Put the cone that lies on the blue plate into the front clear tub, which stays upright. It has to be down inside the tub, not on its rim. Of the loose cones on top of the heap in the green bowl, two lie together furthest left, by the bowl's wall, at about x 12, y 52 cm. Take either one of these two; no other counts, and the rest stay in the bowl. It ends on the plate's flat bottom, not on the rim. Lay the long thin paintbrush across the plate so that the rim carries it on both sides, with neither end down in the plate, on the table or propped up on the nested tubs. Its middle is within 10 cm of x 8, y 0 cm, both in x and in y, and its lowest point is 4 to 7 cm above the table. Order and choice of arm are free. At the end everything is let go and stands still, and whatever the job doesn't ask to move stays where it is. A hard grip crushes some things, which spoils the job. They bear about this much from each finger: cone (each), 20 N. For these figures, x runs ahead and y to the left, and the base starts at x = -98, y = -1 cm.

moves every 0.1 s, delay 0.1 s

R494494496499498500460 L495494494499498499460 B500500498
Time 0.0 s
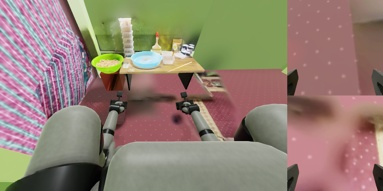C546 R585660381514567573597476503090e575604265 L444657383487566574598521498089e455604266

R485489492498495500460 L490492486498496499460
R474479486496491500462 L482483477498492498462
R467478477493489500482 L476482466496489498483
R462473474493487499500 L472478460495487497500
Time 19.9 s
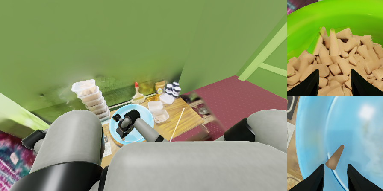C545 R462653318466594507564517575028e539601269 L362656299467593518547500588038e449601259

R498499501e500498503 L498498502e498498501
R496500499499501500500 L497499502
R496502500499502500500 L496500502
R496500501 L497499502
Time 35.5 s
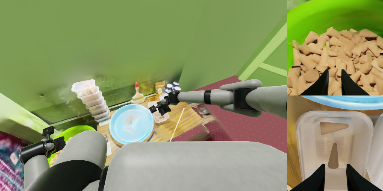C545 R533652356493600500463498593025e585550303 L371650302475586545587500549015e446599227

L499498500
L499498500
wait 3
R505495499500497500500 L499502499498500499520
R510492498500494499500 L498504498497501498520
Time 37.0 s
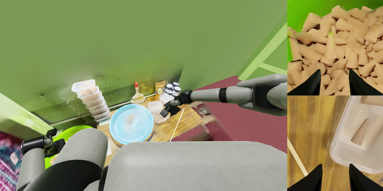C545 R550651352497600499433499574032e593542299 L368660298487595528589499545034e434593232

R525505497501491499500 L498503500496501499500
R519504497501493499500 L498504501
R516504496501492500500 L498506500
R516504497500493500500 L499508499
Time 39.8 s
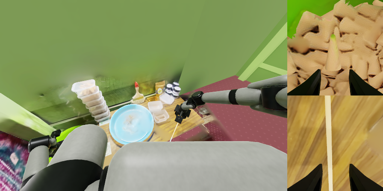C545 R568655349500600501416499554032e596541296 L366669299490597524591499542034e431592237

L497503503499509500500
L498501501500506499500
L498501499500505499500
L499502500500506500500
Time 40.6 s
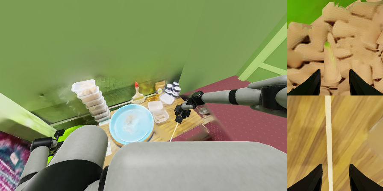C545 R568655349500600501416499554032e596541296 L366672300493597524596499529034e428590238

L499497500500501500494
L500497499500500500494
L500497500500500500494
L500498500500500500494
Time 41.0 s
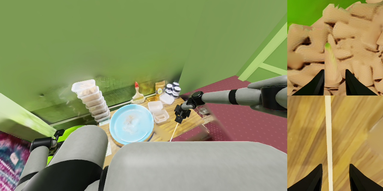C545 R568655349500600501416499554032e596541296 L366672301493597525596499528023e427589238

L500498500500500500495
hold
L500498500
hold
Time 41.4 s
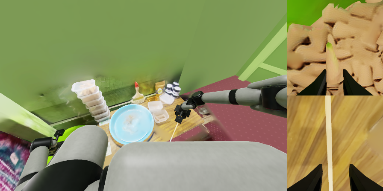C545 R568655349500600501416499554032e596541296 L366672301493597525596499528019e427589237

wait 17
L500494500
L501489500
L501486500
L503487500
L503491499
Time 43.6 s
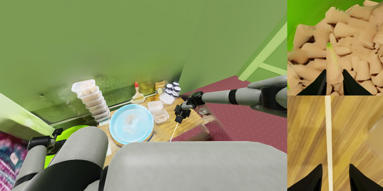C545 R568655349500600501416499554032e596541296 L365668301493597525596500528019e427589236

L502493499
L502496500
L501498500
hold
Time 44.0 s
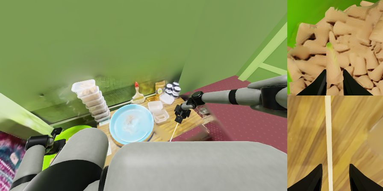C545 R568655349500600501416499554032e596541296 L366665300493597524596500528019e427588234

hold
hold
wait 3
L505492501502501500500
L510483502505502501500
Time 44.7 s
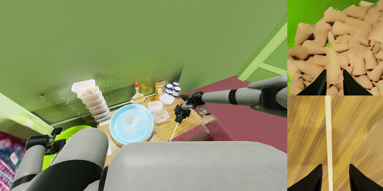C545 R568655349500600501416499554032e596541296 L366665300493597525596500527019e427588233

L518475504508503502500
L525474503509503501500
L531477502509503500500
L533479504509503501500
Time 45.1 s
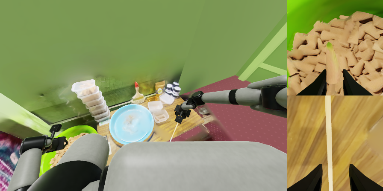C545 R568655349500600501416499554032e596541296 L373654303491593536597501523019e432590225

L536485508506505500500
L535490508503507500500
L528491509501507501500e510504494
L529495510501507500500e510505497
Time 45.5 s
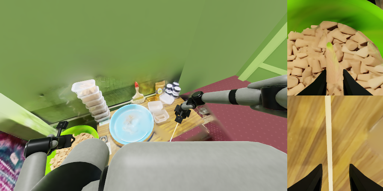C545 R568655349500600501416499554032e596541296 L386647307495590544599499514019e437591219

L532499512501507500500
L534500513501507500500
L531500512501506501500
L531501511500506501500
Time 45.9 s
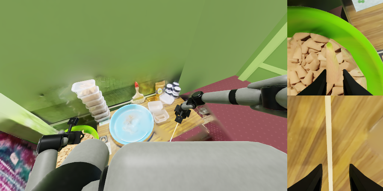C545 R568655349500600501416499554032e596541296 L398646312500589546600498504019e440593218

L531501512500507501500
L530499513501507501500
L530499514501507501500
L530499514501507501500
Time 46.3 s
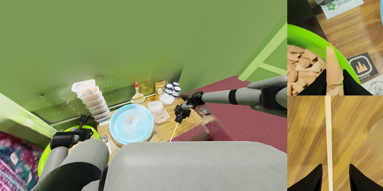C545 R568655349500600501416499554032e596541296 L413647317506588546600497493019e441594218

L528500514501507502500
L529499516501507503500
L529499516501507502500
L528498517500508502500
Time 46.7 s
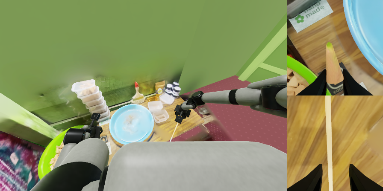C545 R568655349500600501416499554032e596541296 L426649322510588546599497483019e440595220

L528499517499508503500
L529499517498508503500
L527499518498508504500
L528499519498509504500
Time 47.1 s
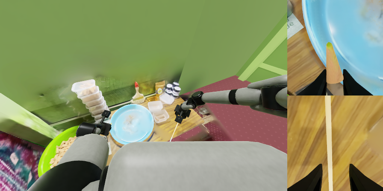C545 R568655349500600501416499554032e596541296 L440650327515590542596497472019e437595226

L525499518499508503500
L520500517499507503500
L517502514498506503500e488493526
L516500513499505503500e489493524
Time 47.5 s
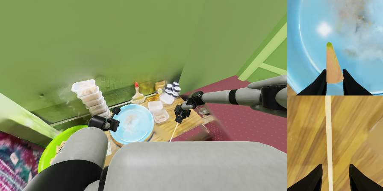C545 R568655349500600501416499554032e596541296 L452651333518591537592498461019e433594235

L508498510500503502500
L508499508500502501500
L508501506499502502500
L509500506499503502500
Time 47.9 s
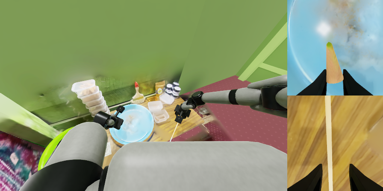C545 R568655349500600501416499554032e596541296 L457652336519592535590498456019e431593242

L504498508
L503498507500501502500
L501499504e494493508
L502499505501501501500e493493508
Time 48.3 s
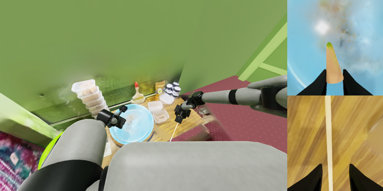C545 R568655349500600501416499554032e596541296 L460652337519593533589498454019e430592245

L503499505
L504500505500502501500
L502499504
L499498504
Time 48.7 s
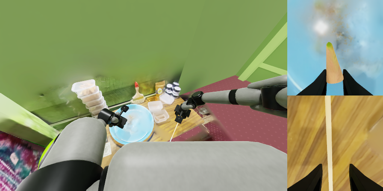C545 R568655349500600501416499554032e596541296 L462653338520593531588498452019e429591248

L498498503
L498498503
L498499502
L498499502
L499499501
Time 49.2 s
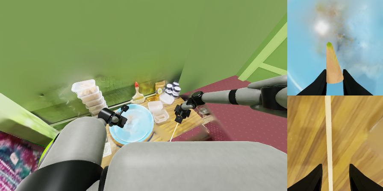C545 R568655349500600501416499554032e596541296 L462652338519593532588498452019e429591248

hold
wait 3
R501506497 L500504500
R501513494 L500510501501499501500
R502518492 L500516501
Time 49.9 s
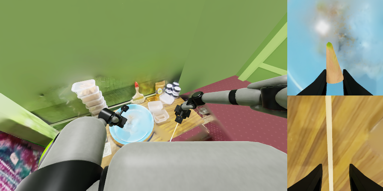C545 R569657349500600501416499554032e596542296 L461654339518593532588499452019e429591248

R501518492 L501516501
R499512496 L501510500
R499508498 L500507501
R499507500 L501508501e499498503
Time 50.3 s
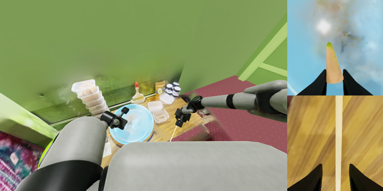C545 R570663346500600500416500554032e596546296 L461659339517593532588500453019e430592248

R499506501501499500500 L501507500
R498505501 L502504501
R498505501 L501504501
R498505501 L501505500
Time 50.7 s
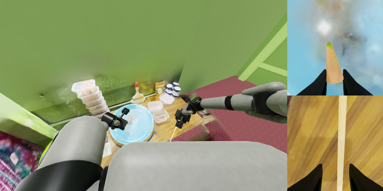C545 R570665345500600500415500553032e595547296 L461662339517593533588500453019e430592249

R498506501 L501505500
R497506503 L500504501
R497503504 L501502501
R496500503501500501495 L501499502500500500515
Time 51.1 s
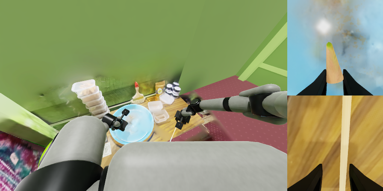C545 R571668345501600500415501553032e594549297 L460665339517593532588500453019e430592249

R497499503501500501495 L502498501500500500515
R497499502501500500492 L502498501500500500510
R498499502500500500492 L501498501
R498499501500500500492 L501498501
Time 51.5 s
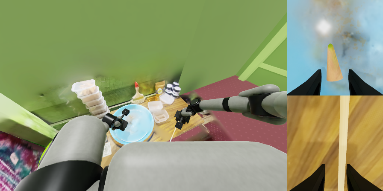C545 R571668345500600500415500553026e594550297 L461665339517593533588500452032e430592250

R499499501500500500492
R500499501500500500492
R499499500500500500493
R500499501500500500495
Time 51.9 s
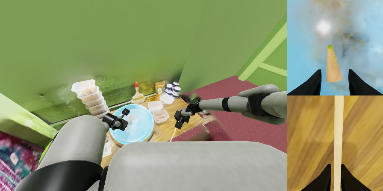C545 R570668346500600500415500553011e594550297 L461665339517593533588500452032e431592250

R499499500500500500495
R499499500500500500495
R499499500500500500495
R500499500500500500495
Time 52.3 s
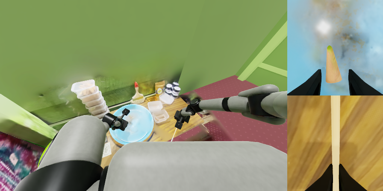C545 R570668346500600500415500553007e594550297 L461665339517593533588500453032e431592250

R499499500500500500506
hold
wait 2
R499492500500500500490 L500491500
R499486500 L500482500
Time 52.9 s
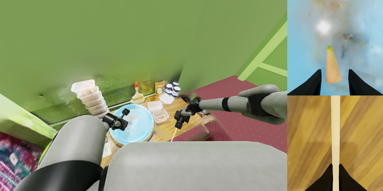C545 R570668346500600500415500553007e594550297 L461665339517593533588500453032e431592250

R496475499500502500494 L498477500501499500500
R499467500500505499494 L495479497
R496463499500506499494 L489478491501496500500
R493462499500506499494 L485474487501494499500
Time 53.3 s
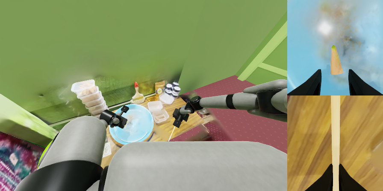C545 R565660345498600501417498555007e596544296 L460656340516592534589501454032e430591248

R493472497500505499494 L477479484502493499500
R495480498500504498494 L473487481501494499500
R497488496499504498494 L475494481500495499500e490488476
R494490495499504499494 L476497482500496498500e489486478
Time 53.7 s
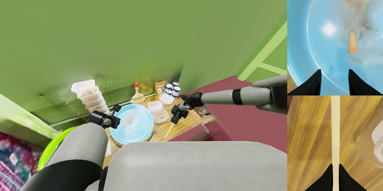C545 R560650345499600501420498560007e598537294 L449647335513591539593502463032e428591239

R493491497500506500494 L470498484502496499500
R492491496499506500494 L467501482501495499500
R497494496499504499494 L484503485499498498500
R489494495499506499494 L482502487500497498500
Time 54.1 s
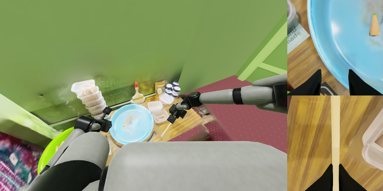C545 R556648344498600501424498565007e598536294 L437646329511590541595502470032e426587230

R478494493499509499494 L474500487502496498500
R470493490499509500494 L465501483502494499500
R477495492499505500494 L482505484499497498500
R477498492499506500494 L482502487500497498500e500493488
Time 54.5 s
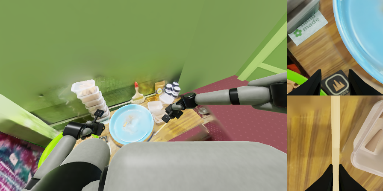C545 R548646342499600502432498573007e597537295 L426646325509589544597503476032e427585223

R473501491499510499494 L475500488502496498500
R462501488498511500494 L464500484501494499500
R471502488497506501494 L482503487500497498500
R475501490498506501494e492514505 L485501491501497498500
